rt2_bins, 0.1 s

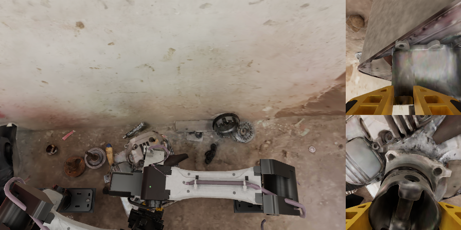R 49 40 112, 16 16 -97, -7 -98 -17, 58. L -24 30 56, 55 -17 -82, 33 94 2, 18. Camera -27 -47 893, 35 2 -94, 0 -100 -2

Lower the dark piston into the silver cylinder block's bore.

0 128 130 128 131 128 128 208 128 128 128 128 128 128 255
